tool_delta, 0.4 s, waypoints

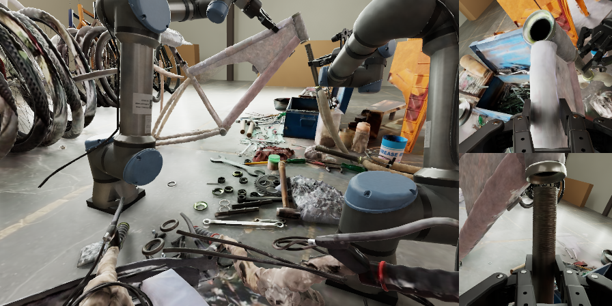R 382 19 1141, -56 18 81, 77 -27 58, 26. L 205 -126 1175, 79 53 31, 6 44 -90, 34. Camera 477, 0 38 93, 100 0 0

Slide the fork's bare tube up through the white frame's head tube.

R501499501500500500474 L501508506499500501466
